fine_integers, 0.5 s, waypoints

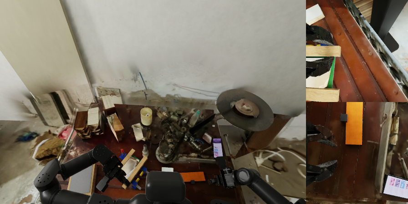R 261 -366 74, 20 3 -98, 14 -99 -1, 39. L 199 224 98, -13 -24 -96, 48 83 -27, 31. Camera -92 34 1226, 68 4 -74, 7 -100 1
26124,-36633,7365,-30980,-2152,-3130,3932,19907,22378,9789,-7934,-29492,4152,3053

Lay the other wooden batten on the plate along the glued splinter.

26130,-36624,7365,-30978,-2152,-3125,3998,19854,22658,8689,-7893,-29433,4187,0
